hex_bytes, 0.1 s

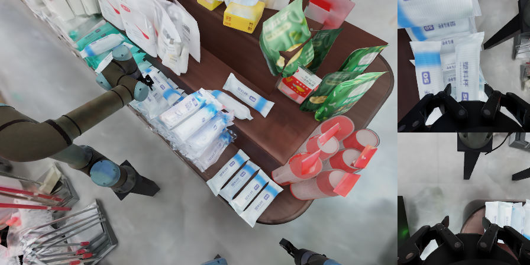R 346 947 -183, 0 100 0, -71 0 70, 88. L -357 919 604, 0 100 0, -82 0 -58, 88. Camera 1188, -4 93 36, 100 5 0

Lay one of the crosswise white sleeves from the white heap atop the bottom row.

8008008008008008000007FE7FB854800800800000
